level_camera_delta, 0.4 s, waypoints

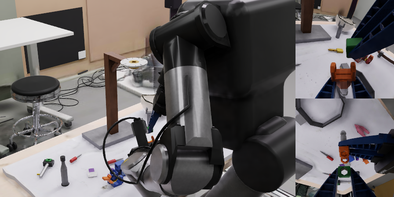R 7 596 1148, -37 93 -3, -4 -5 -100, 20. L 12 660 1141, 7 21 97, 94 -35 1, 22. Camera 768, 0 40 92, 100 0 0

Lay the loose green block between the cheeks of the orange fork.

R496506497502497503480 L500500499500500500478
